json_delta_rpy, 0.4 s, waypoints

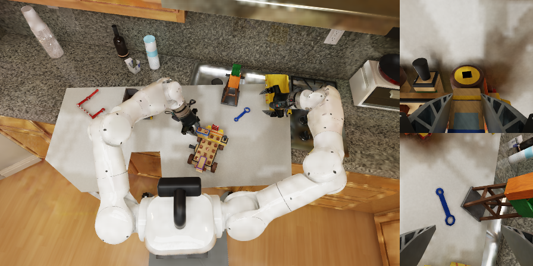R 531 -385 205, 47 52 -71, 72 24 65, 82. L 433 -68 91, -19 -44 -88, 92 -39 0, 31. Camera -117 -39 1085, 48 -3 -88, -3 -100 2

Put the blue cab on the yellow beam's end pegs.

{"right": {"position": {"x": 0.2, "y": 0.4, "z": 0.4}, "rotation": {"roll": 0.3, "pitch": -0.2, "yaw": -0.3}}, "left": {"position": {"x": -11.9, "y": 4.3, "z": 0.0}, "rotation": {"roll": 0.1, "pitch": 0.1, "yaw": -3.4}, "grip": 0.00}}
